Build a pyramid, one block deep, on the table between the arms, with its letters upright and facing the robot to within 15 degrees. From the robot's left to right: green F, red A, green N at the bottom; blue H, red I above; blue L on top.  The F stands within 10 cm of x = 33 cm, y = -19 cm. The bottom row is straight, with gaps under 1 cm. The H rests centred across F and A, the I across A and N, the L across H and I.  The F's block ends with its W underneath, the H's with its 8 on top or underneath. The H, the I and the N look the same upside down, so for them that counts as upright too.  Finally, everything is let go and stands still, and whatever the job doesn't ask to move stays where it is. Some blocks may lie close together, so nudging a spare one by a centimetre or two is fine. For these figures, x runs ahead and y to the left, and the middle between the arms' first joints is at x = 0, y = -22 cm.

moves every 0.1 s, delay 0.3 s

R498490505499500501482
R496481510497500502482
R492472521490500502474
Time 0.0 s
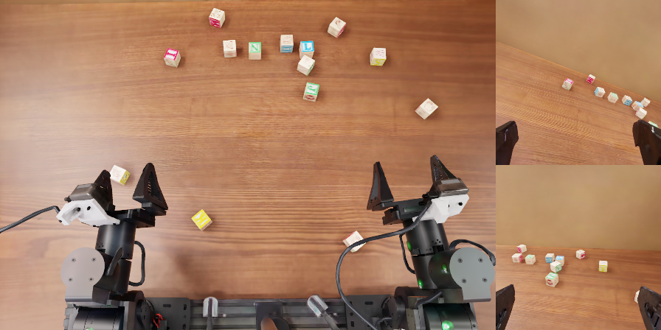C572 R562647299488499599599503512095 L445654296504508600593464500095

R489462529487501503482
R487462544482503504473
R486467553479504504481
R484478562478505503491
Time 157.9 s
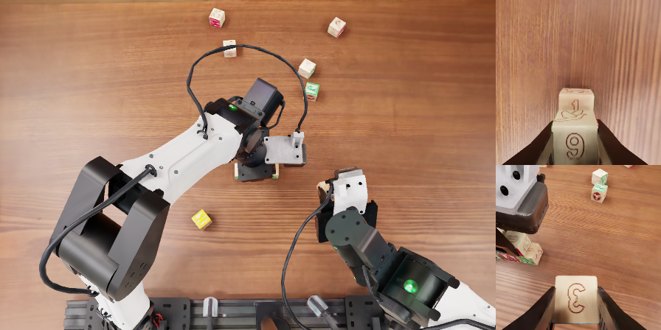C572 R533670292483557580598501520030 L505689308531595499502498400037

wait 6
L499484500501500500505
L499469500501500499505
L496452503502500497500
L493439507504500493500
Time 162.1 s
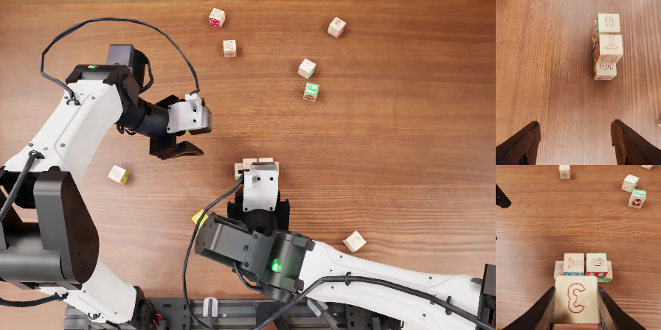C572 R499667295496558582600503503030 L471673318561579499502498400059

R507513495500500496490
R507513495500500496490
R507513496500501496490
R507512496500501496490
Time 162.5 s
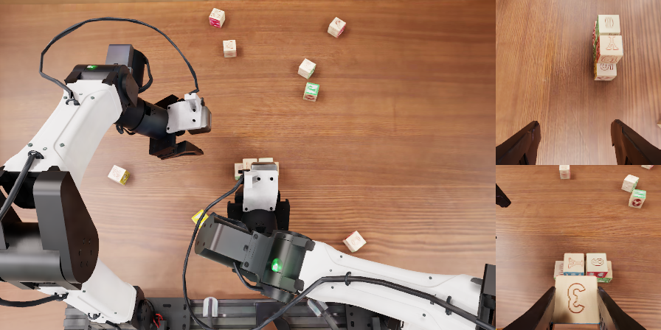C572 R499667295496558582600503503030 L471673318562579500502498400059

R507512496500500496490
R507513505501500496490
R507515514500500495490
R508516523500500494490
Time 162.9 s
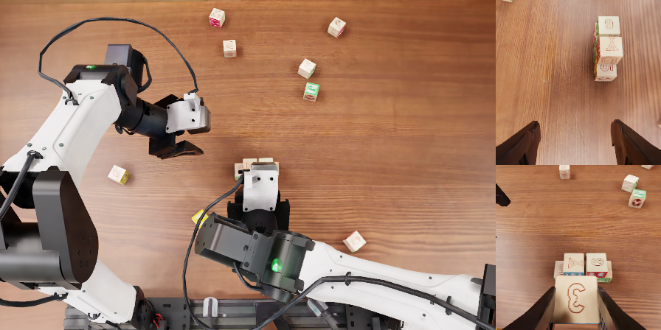C572 R499667295496558582600503503030 L471673318563578500501499400059

R509519528498500492490
R508521527498498492490
R505522525498497493490
R503525514497497494490
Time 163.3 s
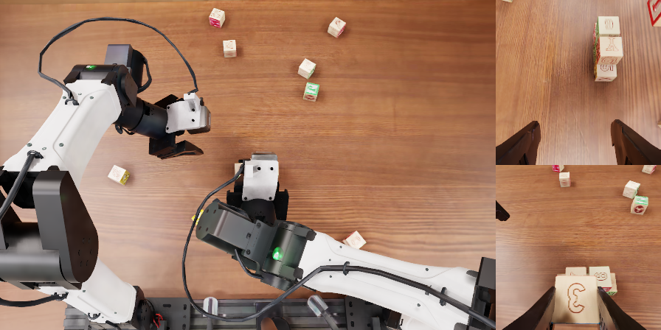C572 R499667301496556583600506501030 L471673318563578500501499400059

R504531505497497493490
R503531499497497494490
R507531496497498494490
R509527495497499494490
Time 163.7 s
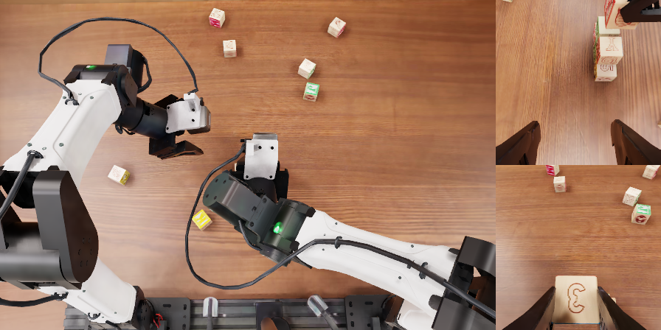C572 R499670310497555583600505501030 L471673318563578500501499400059

R509522495497500495490
R509518495497500495490
R508517495497500496490
R508517495497500496490
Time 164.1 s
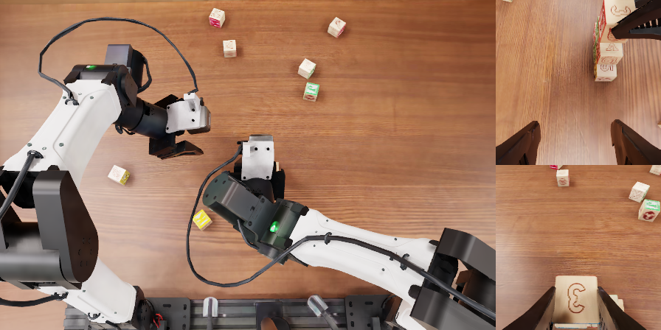C572 R498673310496555583600503503030 L471673318563578500501499400059

R508517495497500496490
R509517495498500496490
R509517496498500496490
R507514496498500496490
R505511497498500497490
R505510497498500497490
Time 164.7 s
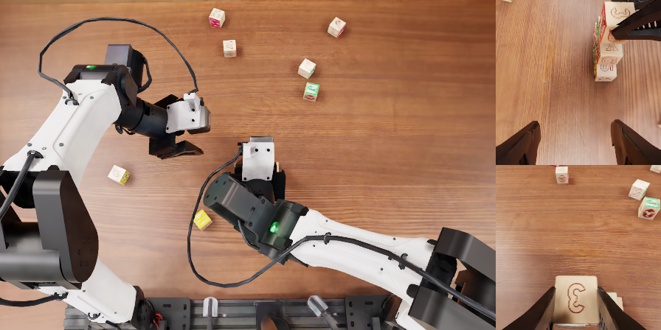C572 R499675310496556583600503503030 L471673318563578500501499400059

R505510497499500497490
R505510498499500497490
R505510498499500497490
R505510497499500497490
R505510497499500497490
R505510497499500497490
R505510498
R505510498499500497490
R505508498
R504506498
R504506498
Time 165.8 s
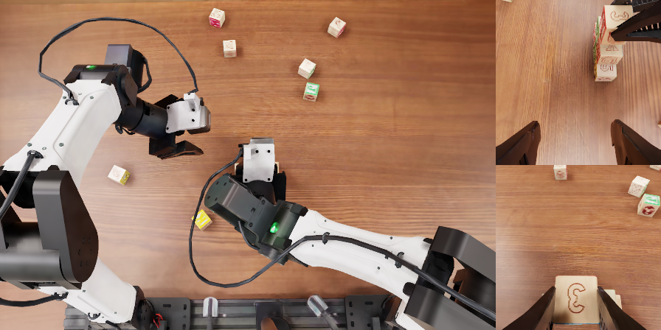C572 R499676309497557582600501503030 L471673318563578500501499400059

R504506498
R504506498
R504505498
R504505499
R503505499
R503505499
R503505499
R503505498
R503505498
R503505498
R504505499
R506506499
R505506499
R505505499
R503503499
R503503499
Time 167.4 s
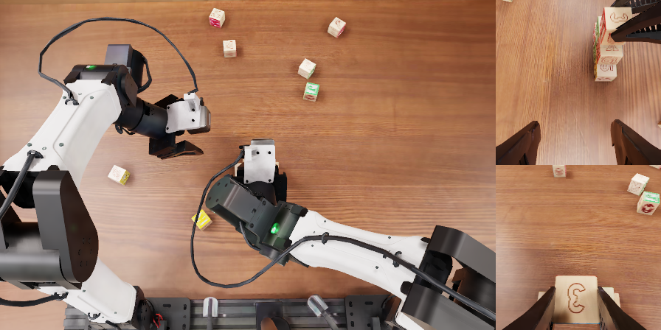C572 R500677309497557582600501503030 L471673318563578500501499400059

R503503499
R503503499
R503503499
R502502500
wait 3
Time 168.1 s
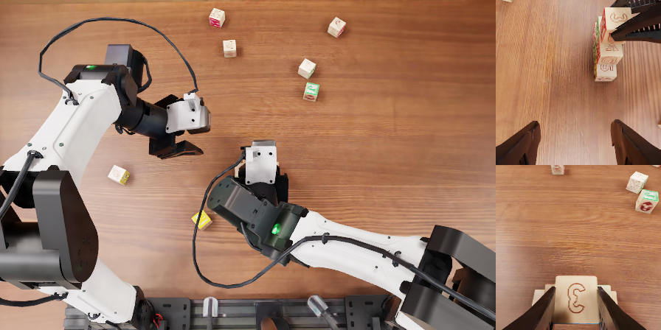C572 R500678309497557582600500503030 L471673318563578500501499400059

R501500500500500500535
R501501500500500500535
R501501500500500500527
hold
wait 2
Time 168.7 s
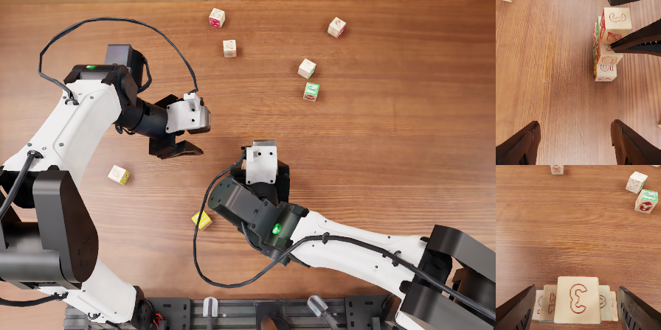C572 R501678309498557582600500503063 L471673318563578500501499400059

hold
R499484500500500501510
R498468500500500501510
R496453495498500502505
R489436492499500507500
R486453476495501510500
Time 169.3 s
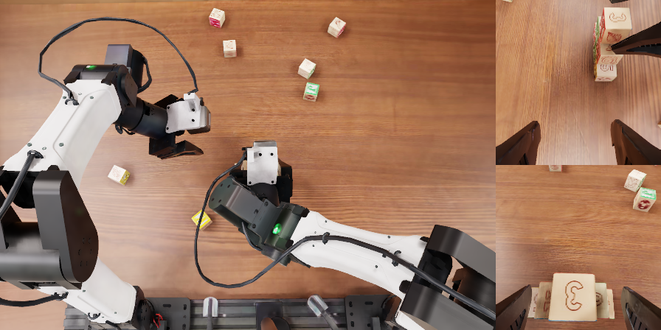C572 R503679308500559581600496503071 L471673318563578500501499400059

R485476461490501511500
R485493457491501511500
R485495463493502512500
R487489478498503512500
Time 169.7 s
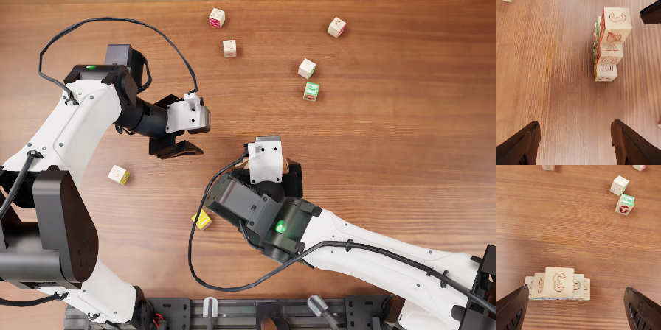C572 R505669303504565576599489504073 L471673318563578500501499400059

R489486489500503510500
R491485495501503509500
R492485497501501508500
R491484497501501507500
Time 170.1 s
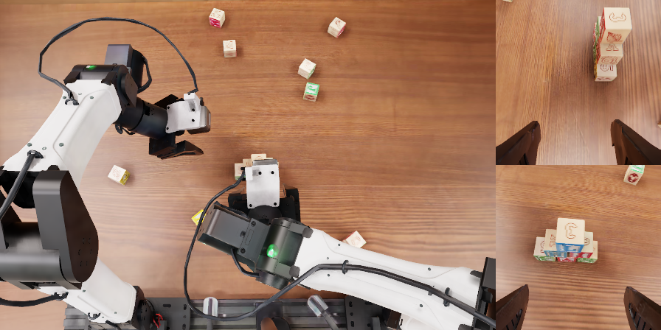C572 R503672292503571570600492504073 L471673318563578500501499400059

R492485497501500506500
R491485497501500506500
R491484498501500506500
R491484498501500506500
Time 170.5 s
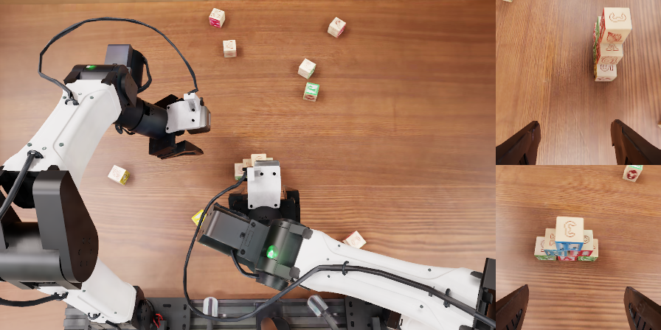C572 R503672292503572570600494502073 L471673318563578500501499400059

R491484498501500507500
R490484498502500507500
R491484498502500507500
R491484498502500506500
R491484498502500506500
R491484498502500506500
R491484498502500506500
R491484498502500506500
R492485499502500506500
R495489500501500504500
R498495500
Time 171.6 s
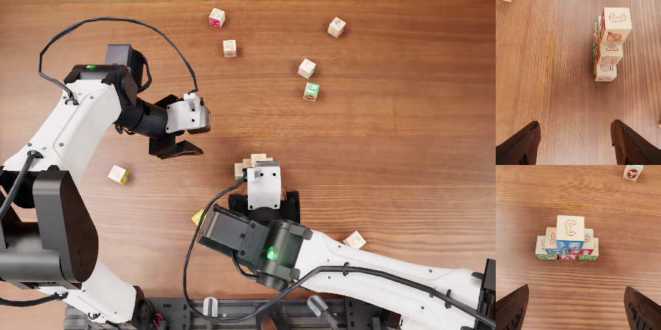C572 R503671291502572570600495503073 L471673318563578500501499400059

R498498500
hold
hold
hold
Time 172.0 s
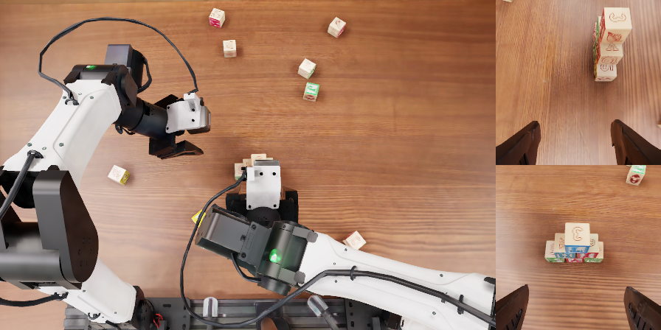C572 R501668291499571571600499502073 L471673318563578500501499400059

hold
hold
hold
hold
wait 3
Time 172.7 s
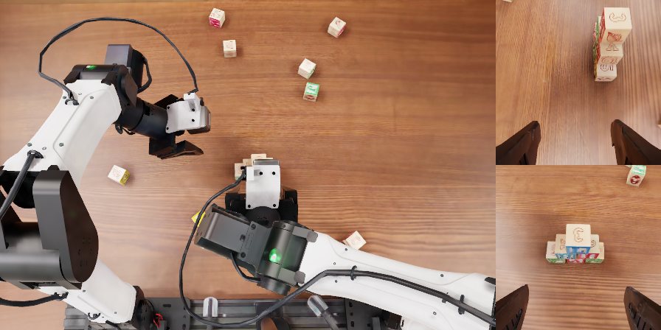C572 R501668291499571571600499502073 L471673318563578500501499400059

hold
hold
hold
hold
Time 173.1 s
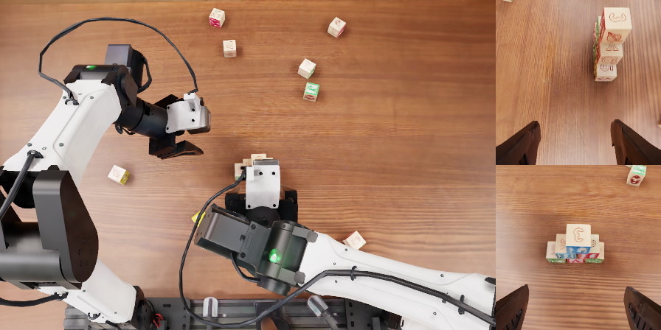C572 R501668291499571571600499502073 L471673318563578500501499400059

hold
hold
hold
hold
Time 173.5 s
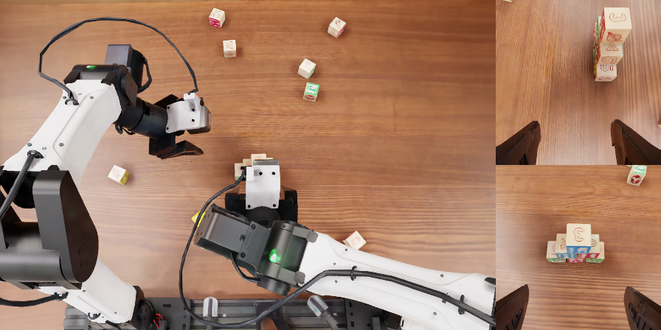C572 R501668291499571571600499503073 L471673318563578500501499400059

done
